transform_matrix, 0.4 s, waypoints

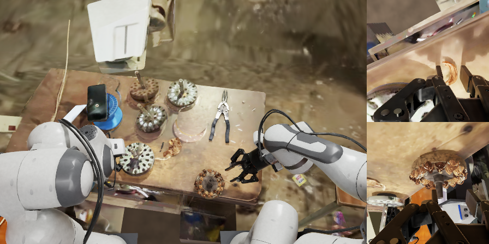R 273 -208 96, -25 71 -66, -95 -31 1, 44. L 344 278 14, -1 -1 -100, 58 81 -1, 31. Camera -34 -38 1170, 45 1 -89, -2 -100 -2
right matrix: 0.195 -0.950 -0.245 0.273 -0.626 -0.313 0.715 -0.208 -0.755 0.014 -0.655 0.096; gripper: 0.044
left matrix: -0.815 0.579 -0.009 0.344 0.579 0.815 -0.005 0.278 0.005 -0.010 -1.000 0.014; gripper: 0.031

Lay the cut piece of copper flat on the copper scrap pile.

right matrix: 0.183 -0.958 -0.222 0.279 -0.616 -0.288 0.733 -0.206 -0.766 0.003 -0.643 0.100
left matrix: -0.815 0.579 -0.008 0.344 0.579 0.815 -0.007 0.280 0.002 -0.010 -1.000 0.015
